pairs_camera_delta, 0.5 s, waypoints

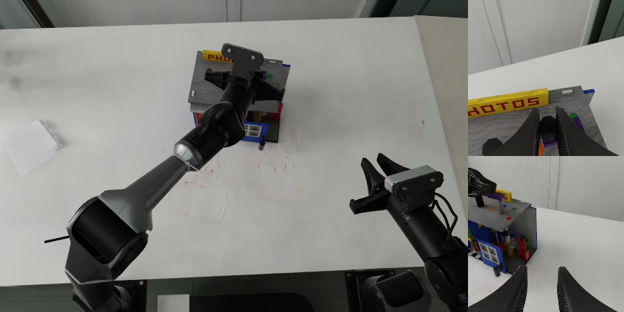R 258 14 693, -28 -70 66, 95 -28 12, 25. L 39 -188 819, 26 -60 75, 95 29 -10, 13. Camera 957, 1 -35 -94

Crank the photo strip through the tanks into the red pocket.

R: position x=+0 y=+0 z=+0 grip=+1 | L: position x=+1 y=-1 z=+2 rotation rx=-0.2 ry=+0.0 rz=-0.1 grip=-13
